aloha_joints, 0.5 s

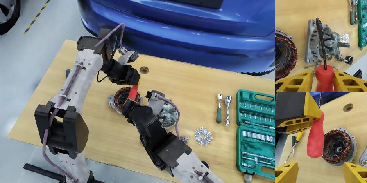R joints 55 88 62 -6 20 51, 307 109 227, 74 47 -49, 14 -81 -56, 54. L joints 3 111 107 -78 39 6, 397 144 223, 14 -62 -77, -16 -78 60, 24. Camera 47 37 824, 46 12 -88, 26 -97 0
[0.045, 1.940, 1.876, -1.368, 0.685, 0.110, 0.25, 0.951, 1.528, 1.087, -0.102, 0.344, 0.894, 0.58]

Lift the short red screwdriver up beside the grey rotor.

[0.048, 1.916, 1.841, -1.343, 0.678, 0.104, 0.00, 0.954, 1.622, 1.030, 0.188, 0.394, 0.969, 0.58]
